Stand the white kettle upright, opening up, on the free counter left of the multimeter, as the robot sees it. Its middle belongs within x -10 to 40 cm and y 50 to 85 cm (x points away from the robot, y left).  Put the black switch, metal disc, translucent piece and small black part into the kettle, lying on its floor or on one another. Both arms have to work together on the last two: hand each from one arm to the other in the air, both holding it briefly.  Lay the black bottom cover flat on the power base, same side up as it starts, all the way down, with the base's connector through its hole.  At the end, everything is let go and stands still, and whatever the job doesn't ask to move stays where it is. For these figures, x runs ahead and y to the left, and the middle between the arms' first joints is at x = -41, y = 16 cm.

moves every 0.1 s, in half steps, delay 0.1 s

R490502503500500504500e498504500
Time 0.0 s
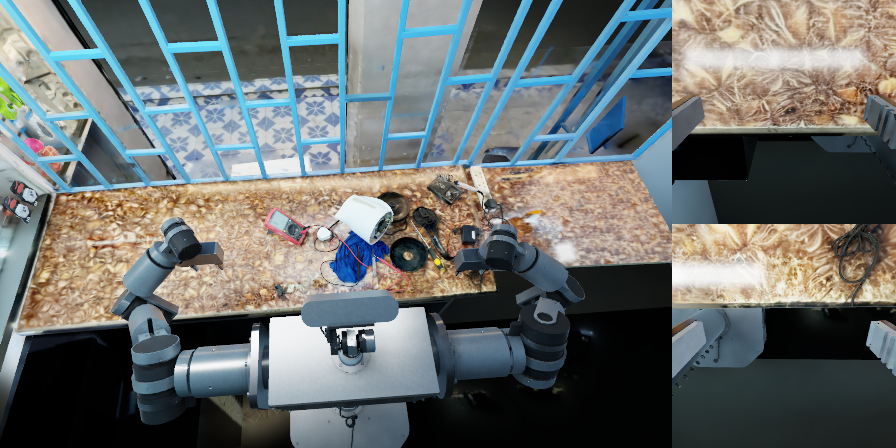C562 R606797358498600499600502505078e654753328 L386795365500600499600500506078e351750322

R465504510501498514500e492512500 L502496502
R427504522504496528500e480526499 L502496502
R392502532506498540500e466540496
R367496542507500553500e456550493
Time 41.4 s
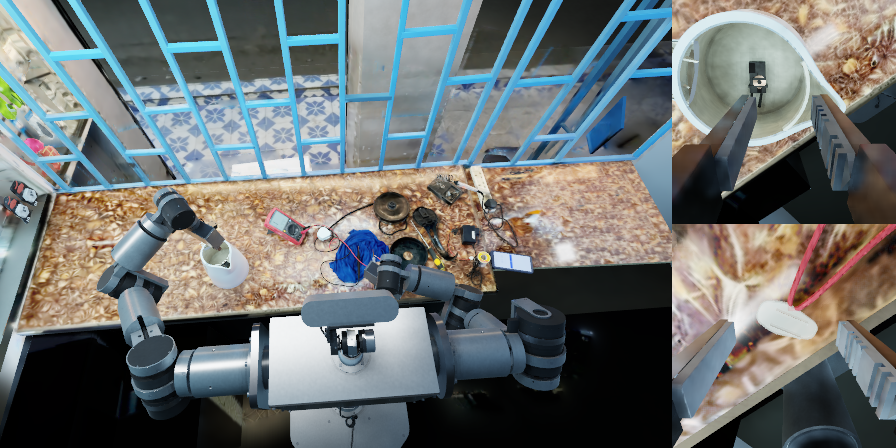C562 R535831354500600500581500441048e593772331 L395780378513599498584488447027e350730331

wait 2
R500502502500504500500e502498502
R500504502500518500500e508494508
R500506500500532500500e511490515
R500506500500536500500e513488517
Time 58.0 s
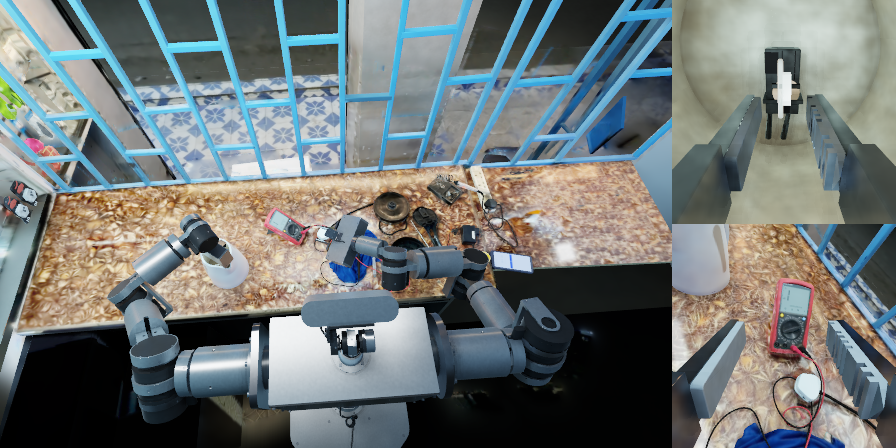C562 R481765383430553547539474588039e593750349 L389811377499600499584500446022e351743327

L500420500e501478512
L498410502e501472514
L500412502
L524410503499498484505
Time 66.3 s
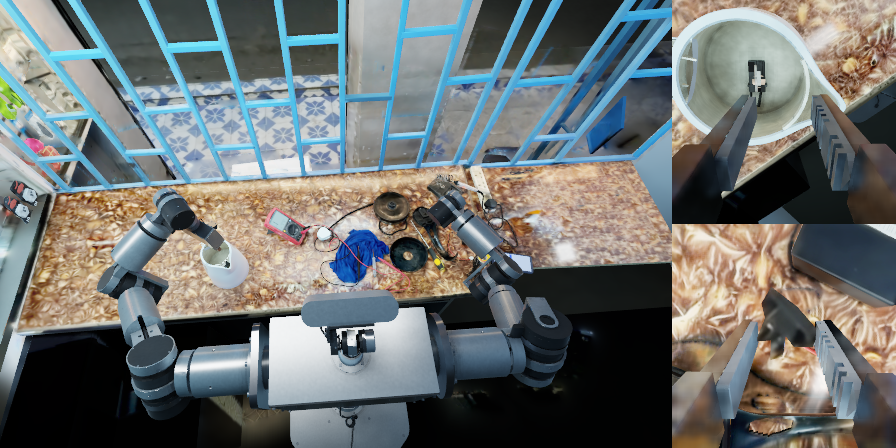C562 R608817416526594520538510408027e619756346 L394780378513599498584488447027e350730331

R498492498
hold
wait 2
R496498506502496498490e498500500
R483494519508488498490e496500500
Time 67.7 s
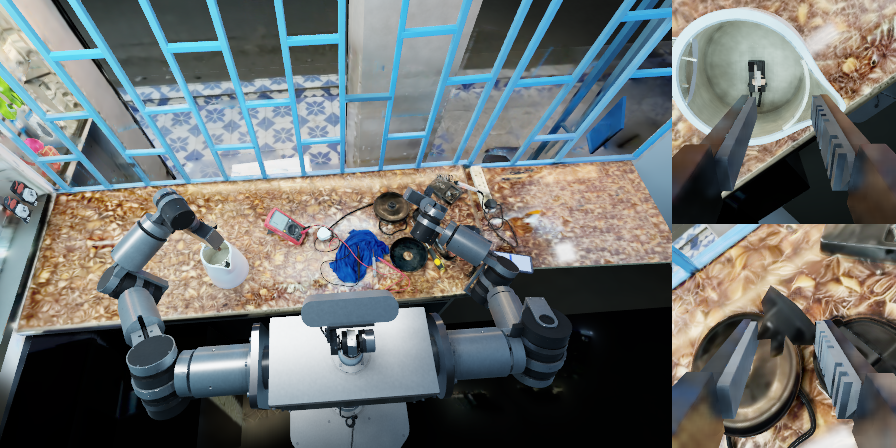C562 R569800438502573568590528467027e615757346 L394780378513599498584488447027e350730331

R304438492541420484490e476498503
R300440462543420487490e478500503
R304444432541420486490e478500501
R313452407541424486490e476500501
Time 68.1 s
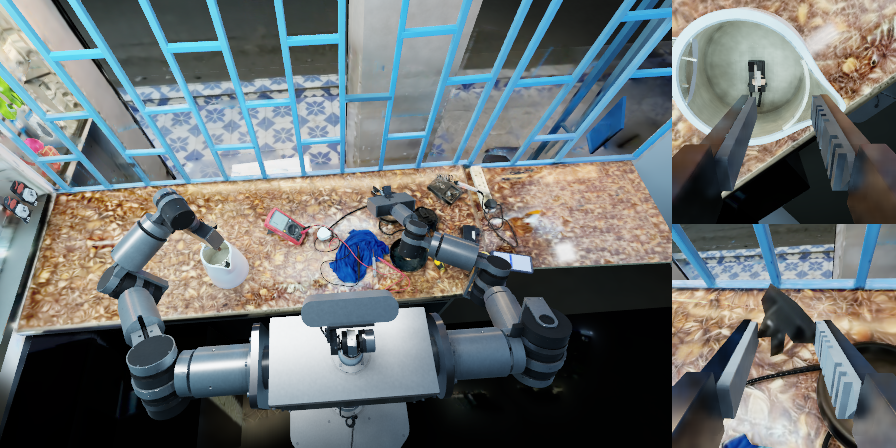C562 R526787434463552577593516534027e610757346 L394780378513599498584488447027e350730331

R328460387541428488490e478500501
R351468377537432488490e480500501
R377476374533440492490e482500501
R403484382528448496490e486500499
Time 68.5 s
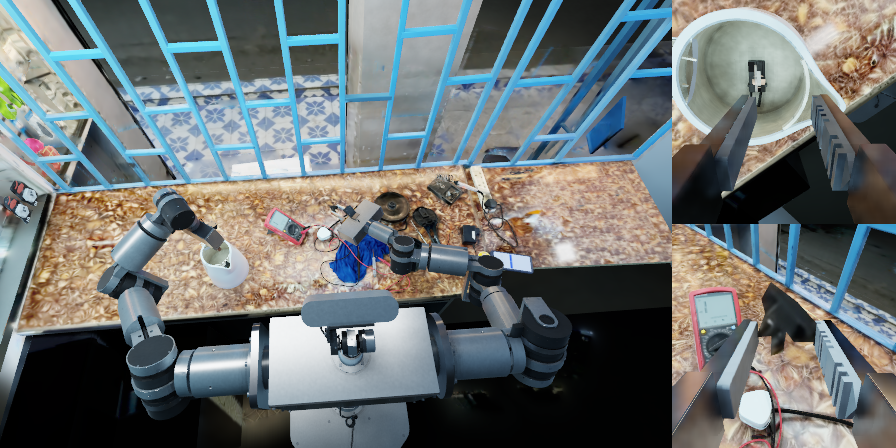C562 R490778410428536560561491579027e606757346 L394780378513599498584488447027e350730331

R426490397522458495490e488500499
R451494423516470497490e490500499
R475496456508484500490e496500500
R493498486e500500500
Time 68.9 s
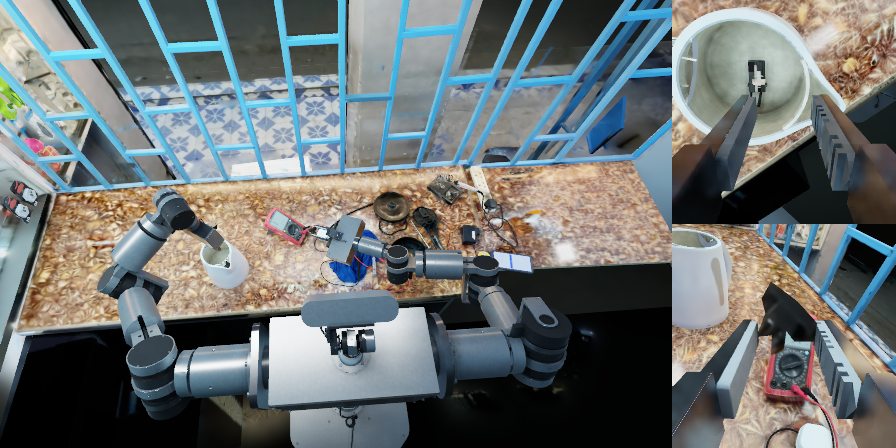C562 R476776390415530542537477590027e603757346 L394780378513599498584488447027e350730331

R500500498
hold
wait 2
L535502510500500492500e513502511
L622504531500500474500e546508535
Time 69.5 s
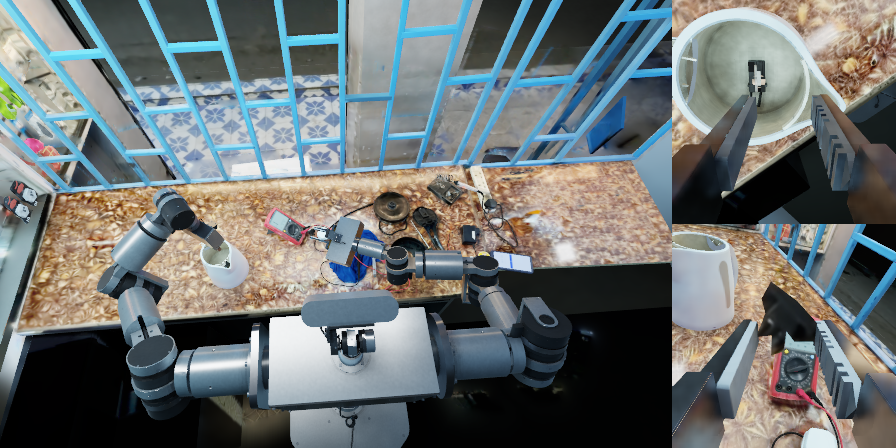C562 R475776389414529541535476590027e603757346 L396780378514599498584487448027e352730332

L720496547499498456500e587508557
L778476545497496448500e614504565
L785456529495496448500e623496559
L740452510495498458500e608490543
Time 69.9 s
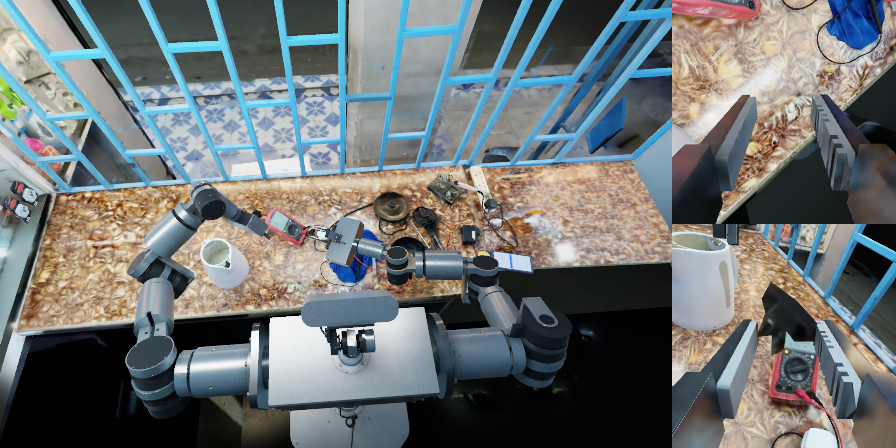C562 R475776389414529541535476590027e603757346 L444777387546589498577459451027e369731342

L650464499496498474500e571490524
L556484497499500490500e528496508
L508498500
L500500500
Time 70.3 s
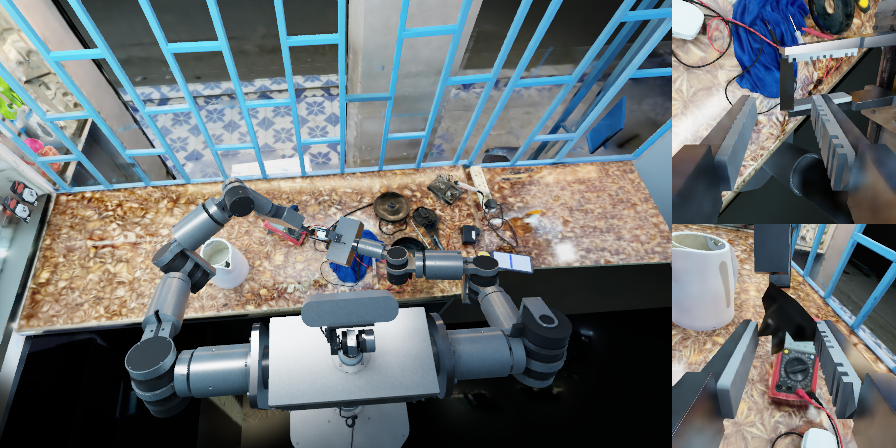C562 R475776389414529541535476590027e603757346 L471772388560580496569445453027e382730348

hold
hold
L510510501e508504500
L524526501e520512501
L526526502e520512501
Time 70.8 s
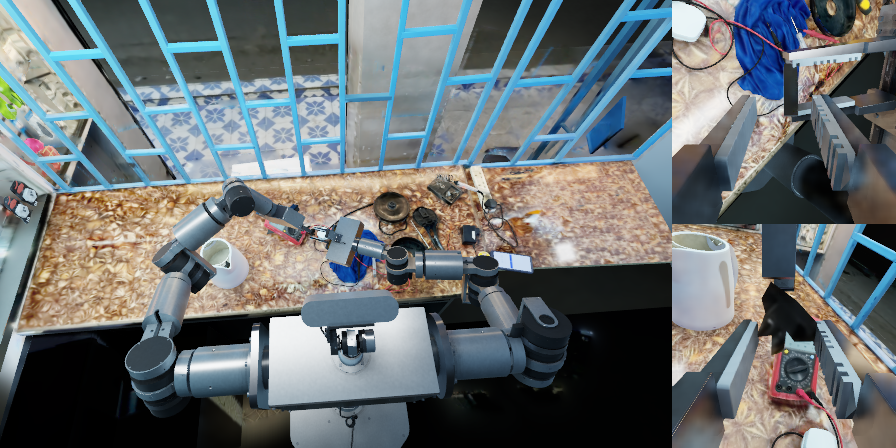C562 R475776389414529541535476590027e603757346 L472773388560580497570446453027e383730348

L514514501e510504501
L504502500
hold
hold
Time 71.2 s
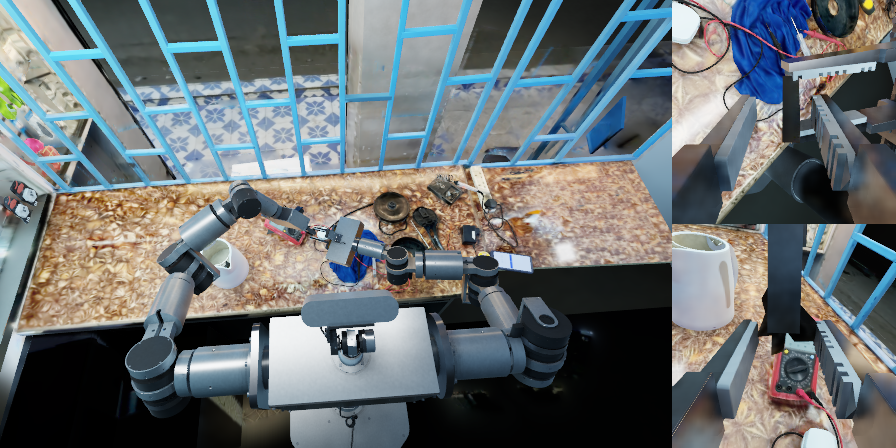C562 R475776389414529541535476590027e603757346 L474776389560580496570446453027e385732348

hold
L500500500500500500473
L500500500500500500473
L500500498500500500494
L498500500500500500495
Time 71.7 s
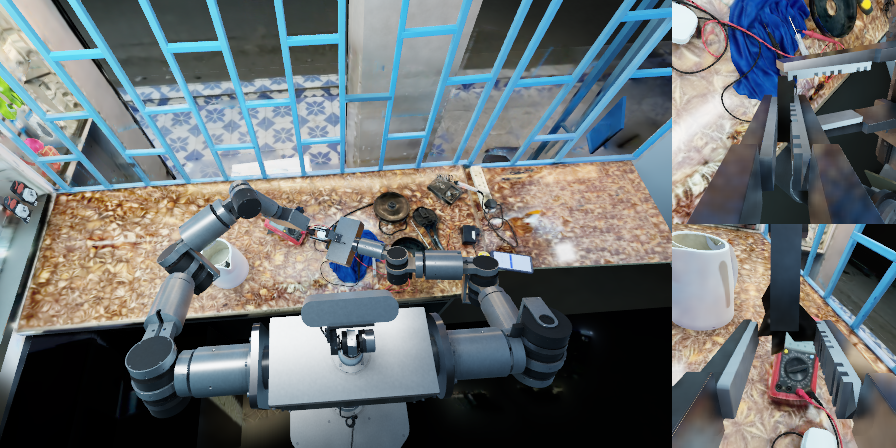C562 R475776389414529542536476590027e603757346 L475775388560580496569446453006e385732348

L498502502500500500495
L500500500500500500495
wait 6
R500500500500500500514
R500500500500500500512
hold
hold
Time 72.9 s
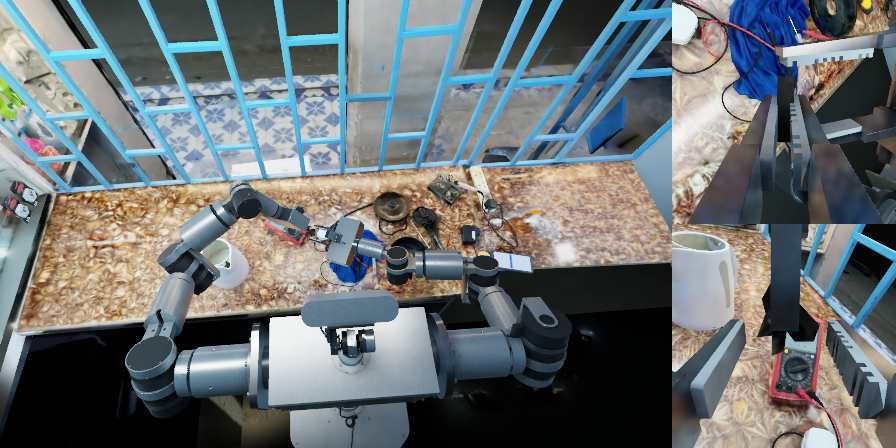C562 R475776389414529541536477590039e603757346 L475775388560580496569446453006e385732348

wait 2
R510488493 L494492500
R521476485 L486482501
R535458476500500500483 L474466502
R548446469500500498483 L464452502e494500498
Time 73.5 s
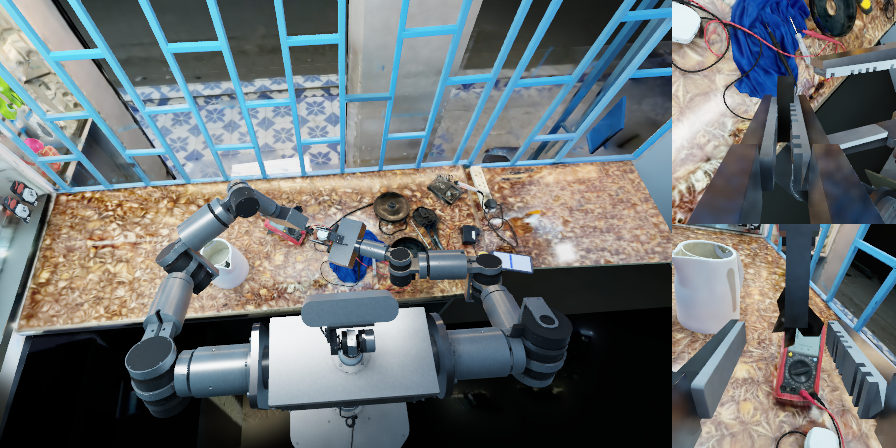C562 R478771385413529540535477591032e606755347 L473773388560580496569446453006e384731348

R531470484 L478470503e502510498
R508494500e506508494 L496496500
Re500514492
hold
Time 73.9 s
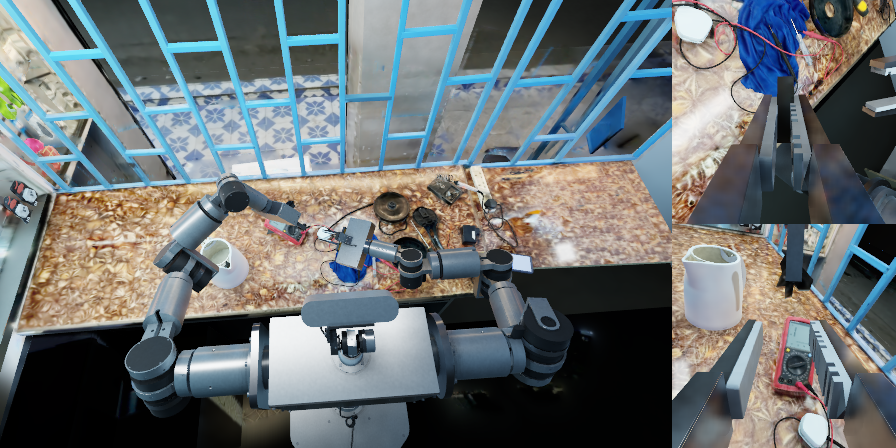C562 R483766382414530540534475591022e612752349 L468768389560580497570446453006e383731347

hold
hold
L466514502502500508495e486502495
L376548501506502528495e445510483
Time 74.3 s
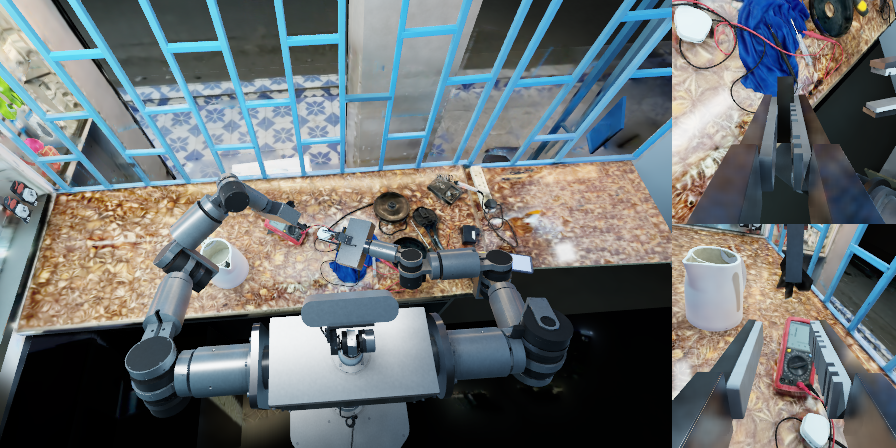C562 R483766382414530540534476591022e612753349 L467768389559581497570447453006e381731347

L276576491511504551495e402514464
L211576473508506565495e379512447
L200556454504504568495e382504437
L243528444500502560495e402496438
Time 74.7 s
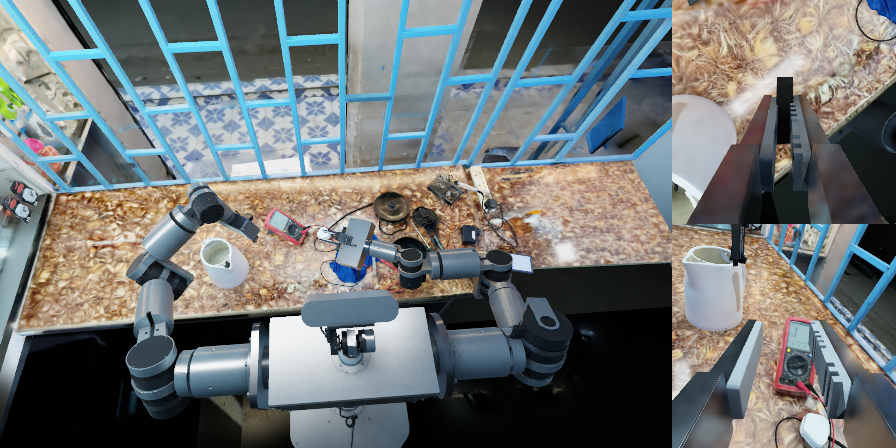C562 R483766382414530540534476591022e612753349 L418782384523597500582480447006e364733339

L336508456498502538495e438494458
L439500482499500514495e479496483
L490500497
hold
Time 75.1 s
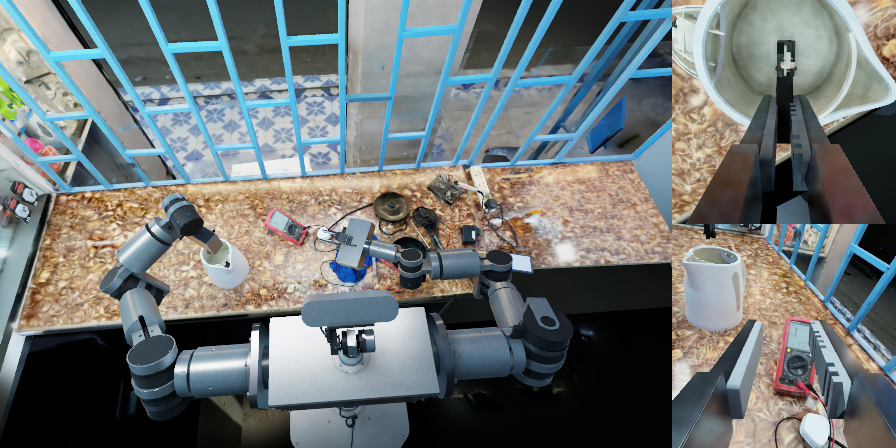C562 R483766382414530540534476591022e612753349 L388784377500600500584500446006e351733331

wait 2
L502534504e502516496
L502612508498498500495e503552482
L500666500e504576470
L499636490500502500495e502562470
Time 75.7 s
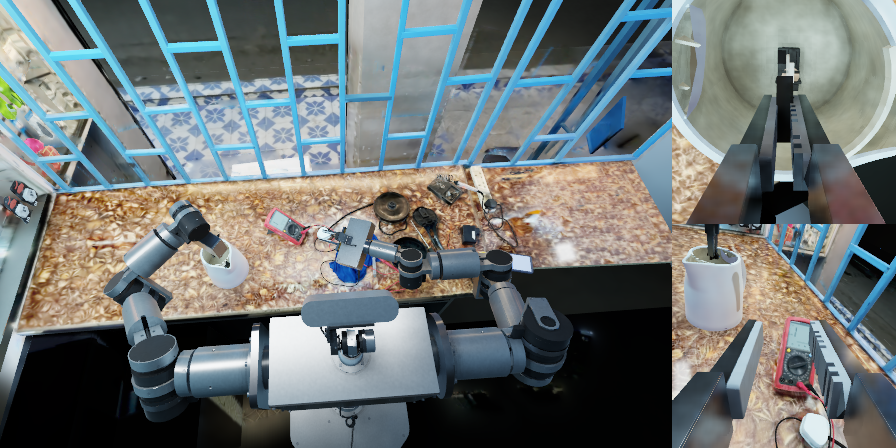C562 R483766382414530540534476591022e612753349 L389800379500600500585500447006e351738329

L500558492e501528486
L500510498
hold
hold
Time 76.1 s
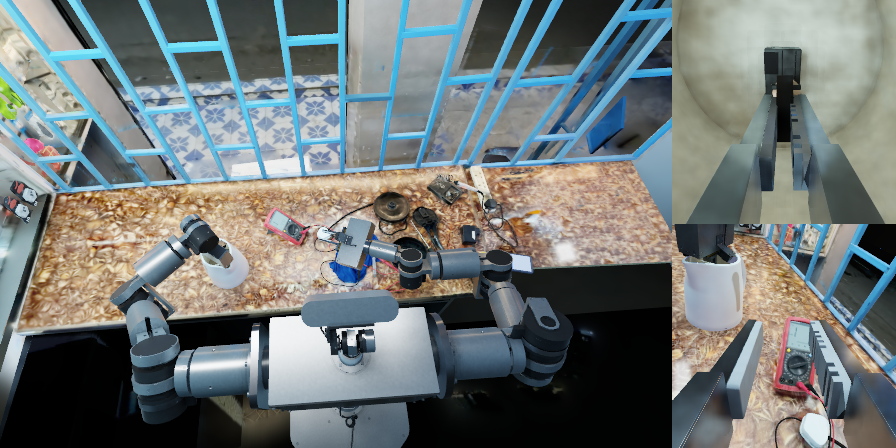C562 R483766382414530540534476591022e612753349 L389813377500600499584500446006e352746326

hold
hold
L500500500500500500517
L500502500500500500517
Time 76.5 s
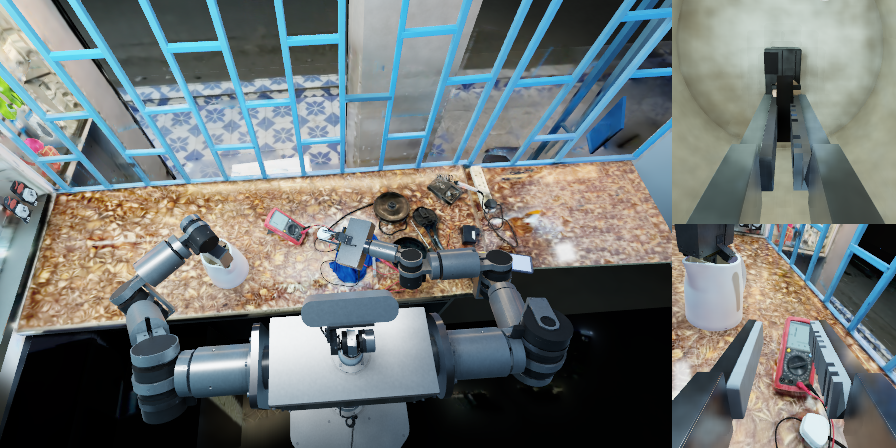C562 R483766382414530540534476591022e612753349 L389813377500600499584500446011e352746326

L500500500500500500505
hold
hold
hold
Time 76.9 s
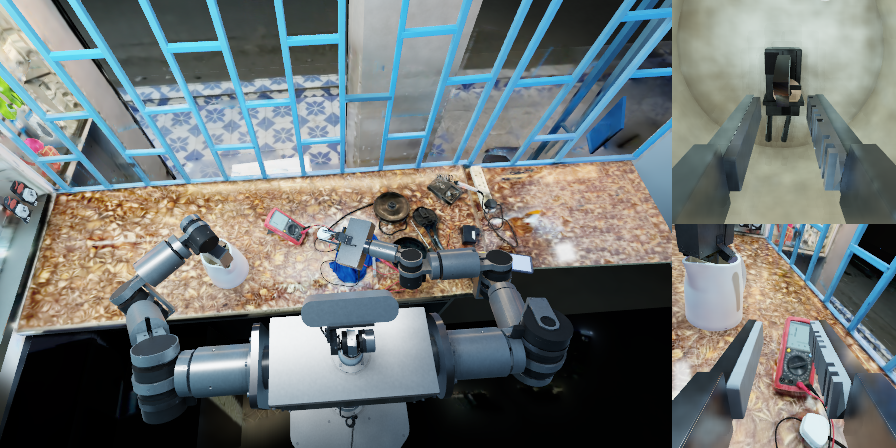C562 R483766382414530540534476591022e612753349 L389813377500600499584500446023e352745326

L500488500
L500476500
L500446500
L500420500
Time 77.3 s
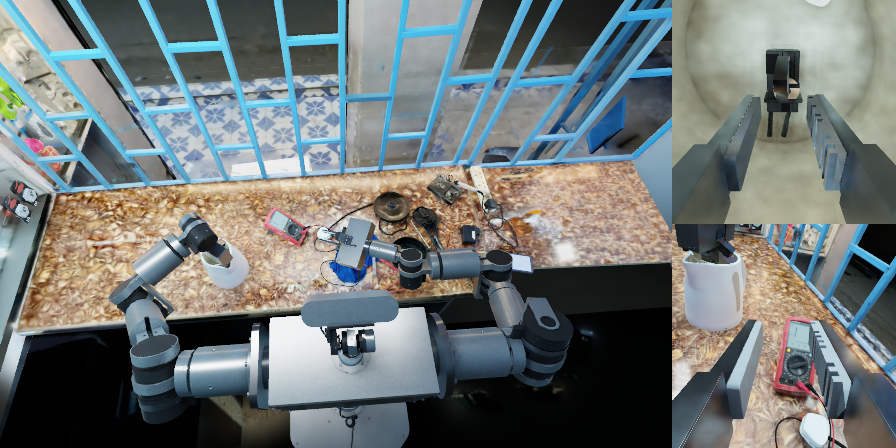C562 R483766382414530540534476591022e612753349 L389809377500600499584500446023e351743327

L500406502e503462518
L500400502e503452520
L500408502500500500536
L500416502500500500536
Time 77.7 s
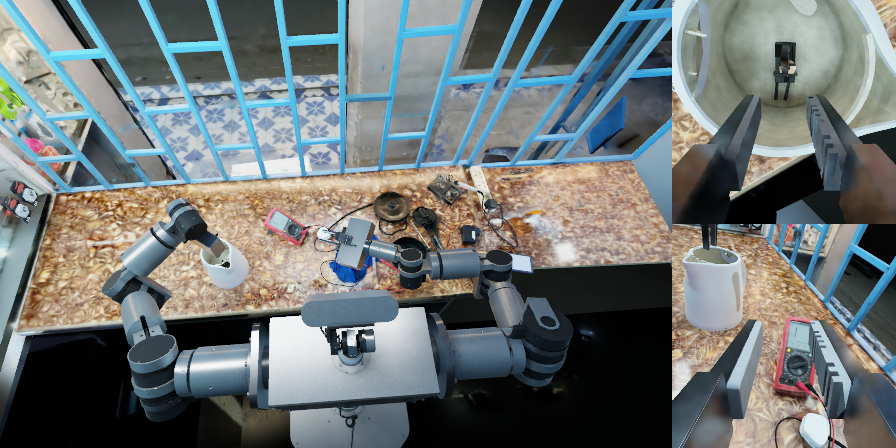C562 R483766382414530540534476591022e612753349 L388789377500600499584500446033e351735330

L500454500500500500515
L500490500e496484502
Le496490500
hold
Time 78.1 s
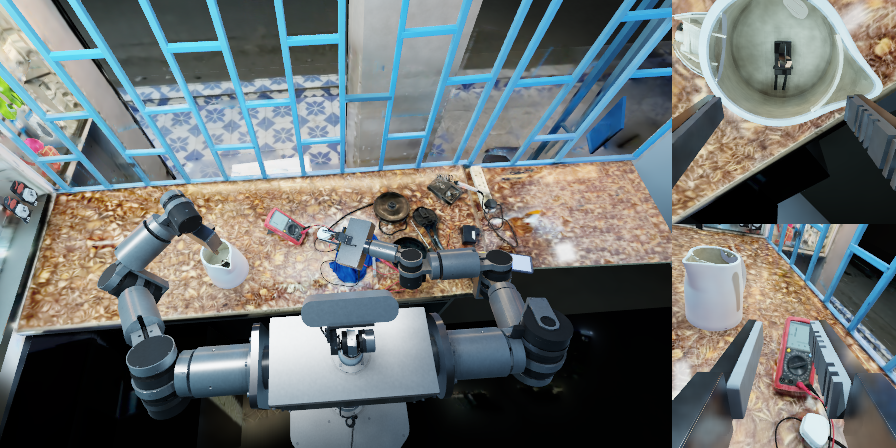C562 R483766382414530540534476591022e612753349 L389780377500600499584500445059e351729332

hold
hold
R502500502502500502500e504504496
R510496509504500504500e514504497
R517492515506498506500e524500497
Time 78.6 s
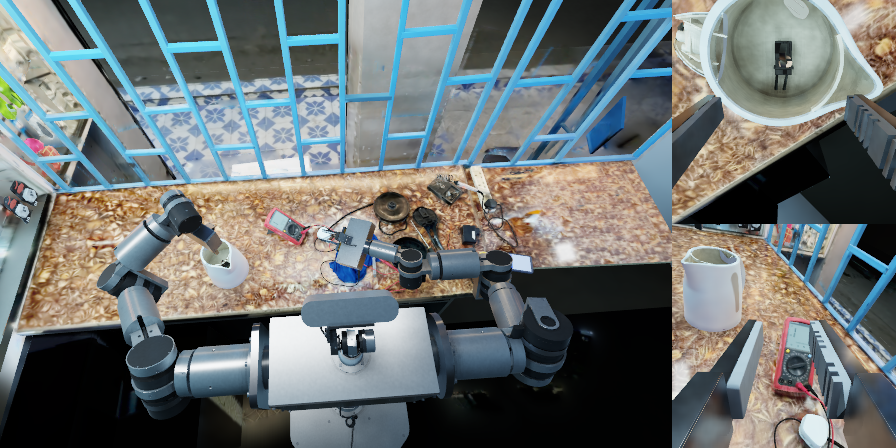C562 R483766382413529541534475591022e613753348 L389780377500600499584500445059e351729332

R527492522508496508500e536498496
R537496520510494507500e546496495
R545508515510490503500e553494491
R554524507508486498500e559494488
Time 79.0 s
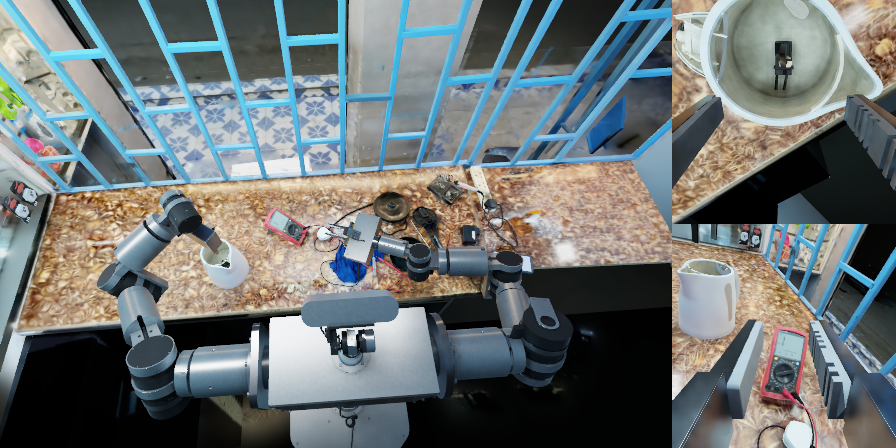C562 R490764386410521539532473591022e620752347 L389780377500600499584500445059e351729332

R564542498506484492500e563492484
R577566489505482484500e565488480
R589590481499482478500e567486478
R603608478494484470500e564486474
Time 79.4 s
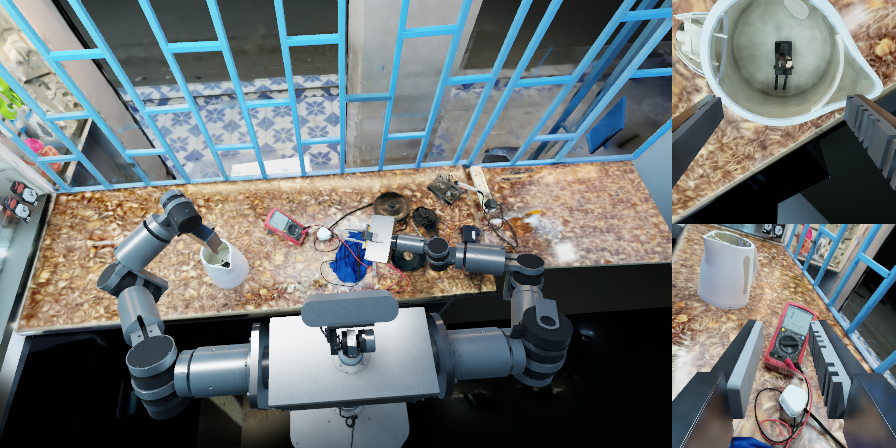C562 R504776385408528528518468593022e634750344 L389780377500600499584500445059e351729332

R620622475492486461500e562486472
R640640470491484453500e560484470
R648632473485492455500e554484469
R646620473485496457500e546484471
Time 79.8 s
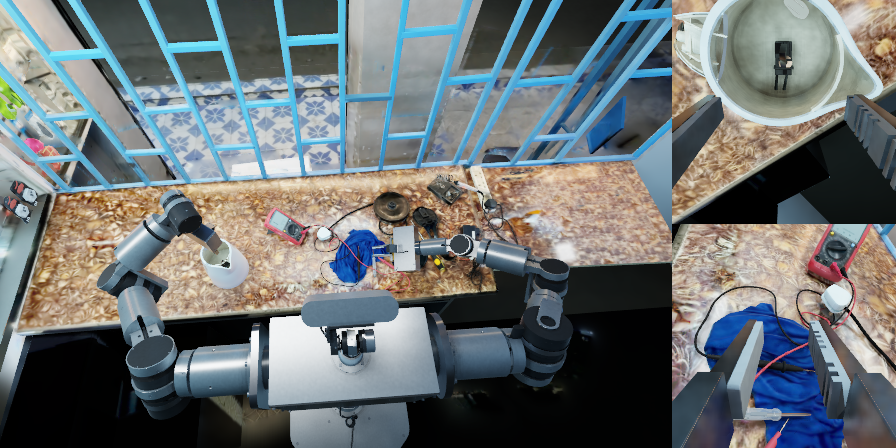C562 R530802380418554515500473596022e646747338 L389780377500600499584500445059e351729332

R640604474486498459500e538486474
R624582477486502465500e531488478
R595558482490502473500e523490483
R557534489493502484500e513496491
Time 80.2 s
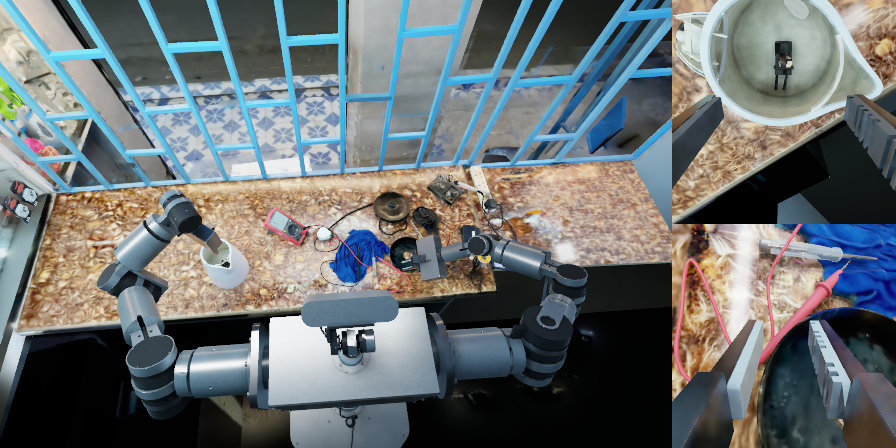C562 R558822375435576508494484599022e654744333 L389780377500600499584500445059e351729332

R524514495498500494500e504498496
R506504498
R504504498
R504504498
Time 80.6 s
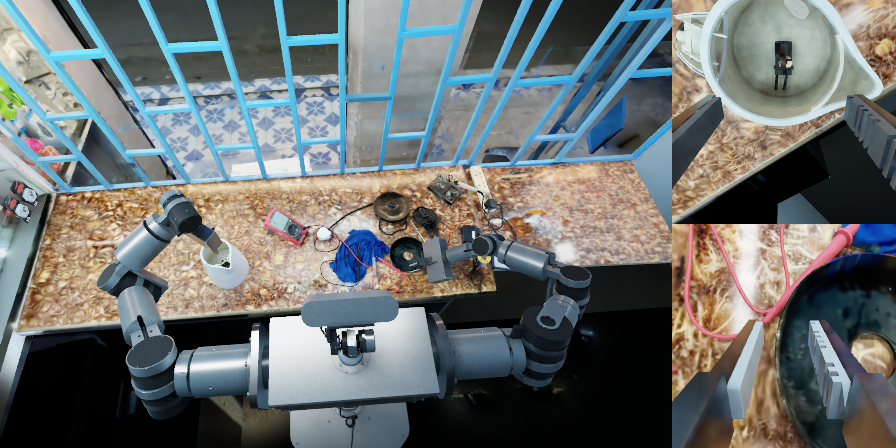C562 R563825374439579507494487599022e656743332 L389780377500600499584500445059e351729332

R504504498
R504504498
R502502500
R502502500
R500514500
R500524504
R498518502
R498518500
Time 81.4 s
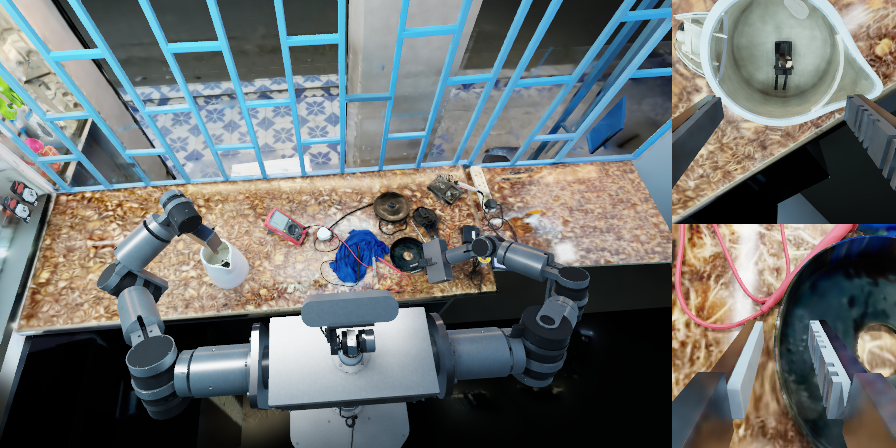C562 R564828374440580507494487599022e655745332 L389780377500600499584500445059e351729332

R500526500
R500520500e492522492
R500514500e494520492
R500514500
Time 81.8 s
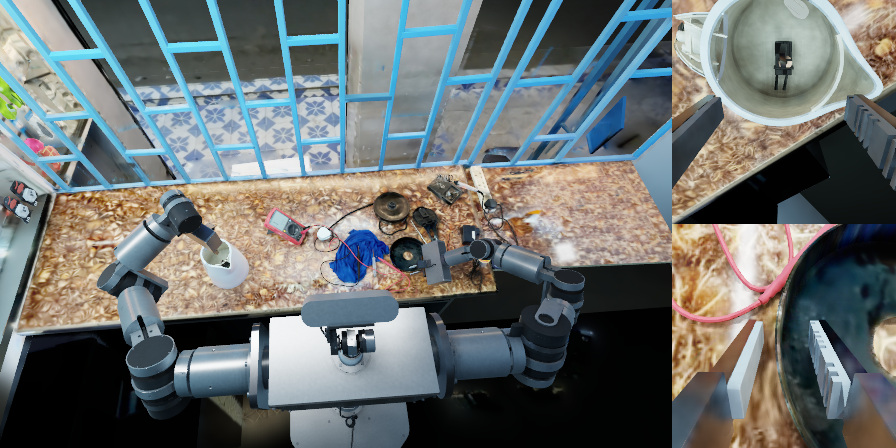C562 R564832375440580507494487599022e654748331 L389780377500600499584500445059e351729332

R500508498498500500478
R500502498498500500478
hold
hold
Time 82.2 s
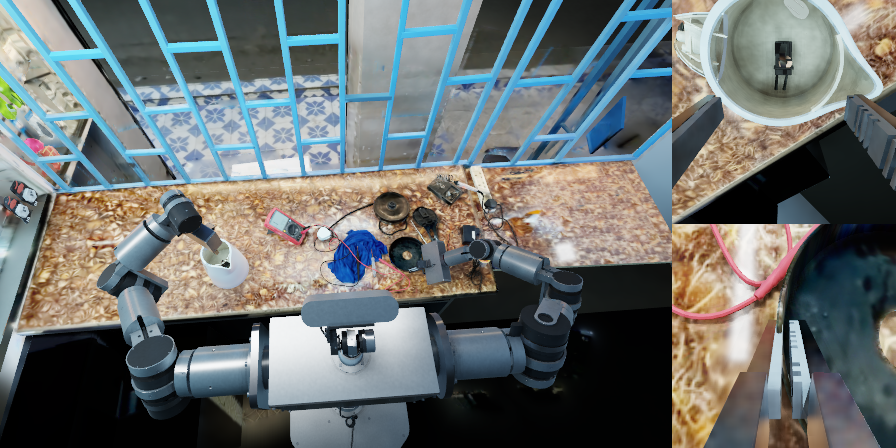C562 R564833375440579507494487599004e653749331 L389780377500600499584500445059e351729332

hold
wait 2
R500488500
R500476500
R500446502
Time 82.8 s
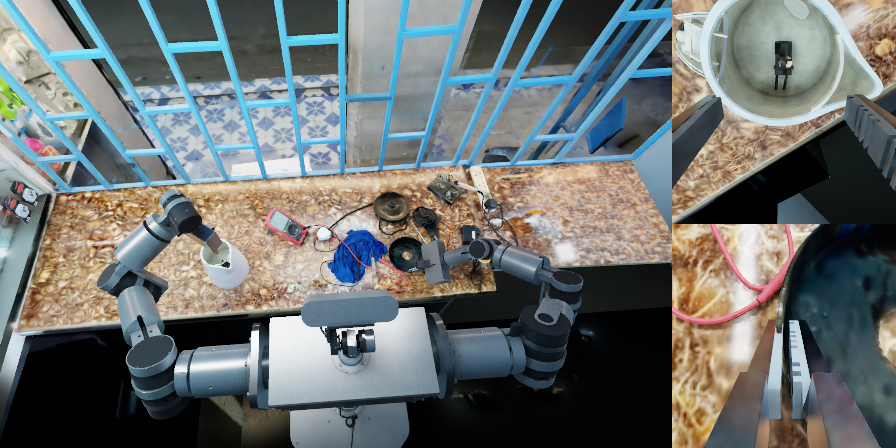C562 R563832375440579507494488599004e654748331 L389780377500600499584500445059e351729332

R500420502
R495410524502516500497
R489408545502532500497e510468509
R492448530504516498497e502492502
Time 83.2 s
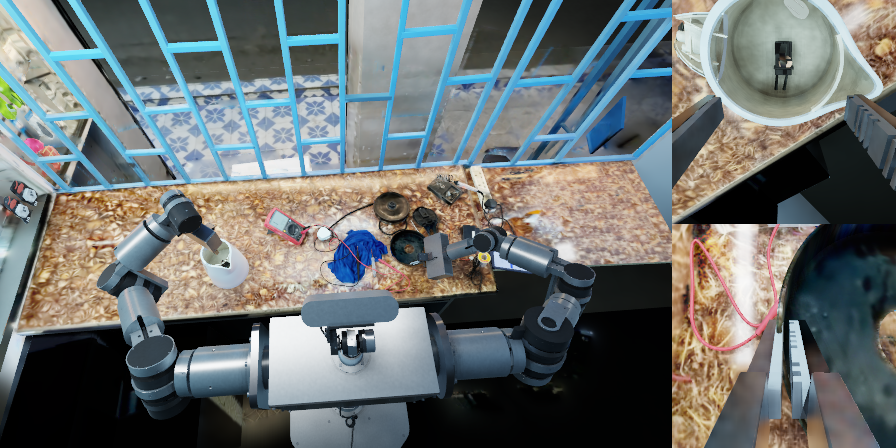C562 R562815377441580511504489599003e657741333 L389780377500600499584500445059e351729332

R500490508
hold
hold
hold
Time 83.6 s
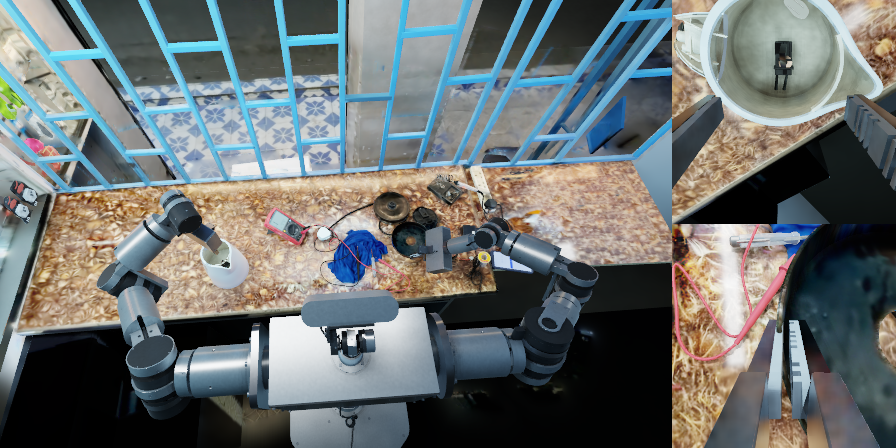C562 R562811380442580515508487599003e657740333 L389780377500600499584500445059e351729332

R495502512502502500497e496504504
R489504543504510498497e479512515
R479506581508518496497e458520530
R465504612512524495497e437526540
R456502630512530497497e419532543
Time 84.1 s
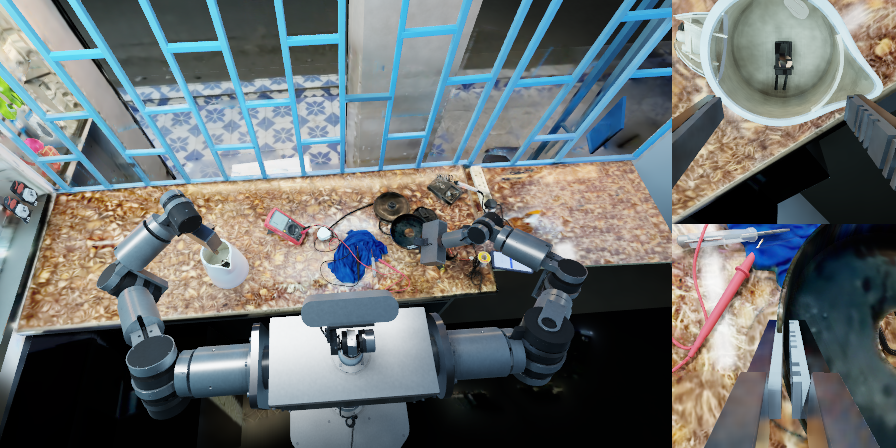C562 R559812393446580524518483597003e650743337 L389780377500600499584500445059e351729332

R450500633512536501497e405536542
R447504621508542502497e396536536
R446512603502542504497e388532529
R447518579498540506497e391528519
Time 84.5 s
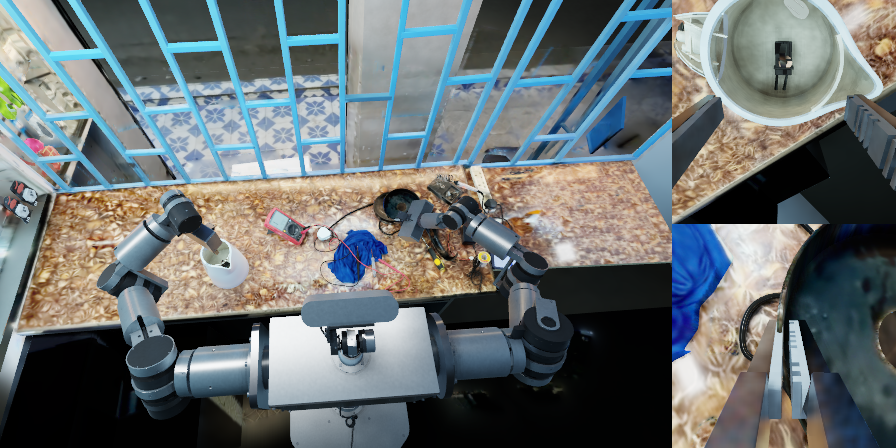C562 R549813421456578545547477585003e630750346 L389780377500600499584500445059e351729332

R453526553496538504497e397522510
R460530532494530504497e414516505
R467526514494522504497e434512500
R478516503496512502497e460506498
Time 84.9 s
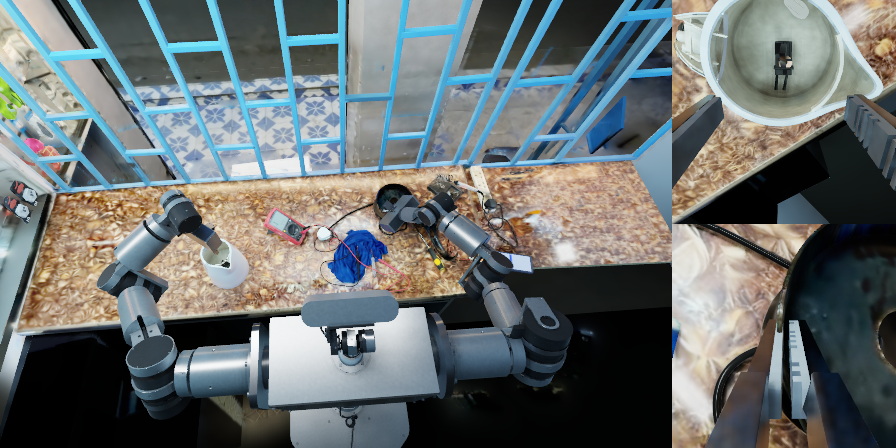C562 R540818432467578553569482570003e610754348 L389780377500600499584500445059e351729332

R492506500e484502499
hold
hold
hold
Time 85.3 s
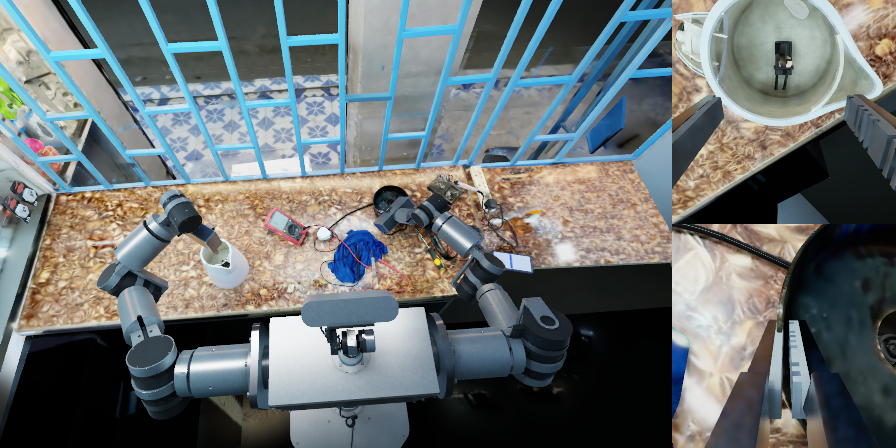C562 R537819432468579553572484568003e606755348 L389780377500600499584500445059e351729332

hold
R504506502e500504498
R512518505502500500497e502512492
R512518505504500500497e507514490
R506508502e504508494
hold
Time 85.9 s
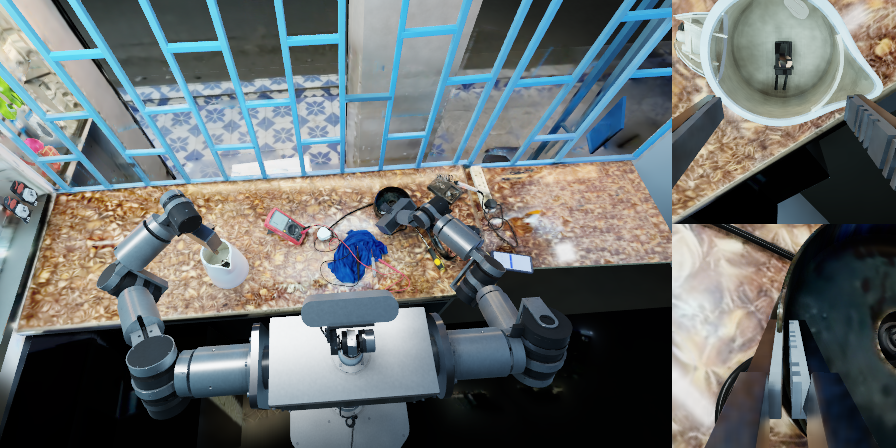C562 R540823432468578553571483568003e606757346 L389780377500600499584500445059e351729332

hold
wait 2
R498506498e498502500
R494516496e492502500
R494516496498500500497e490500499
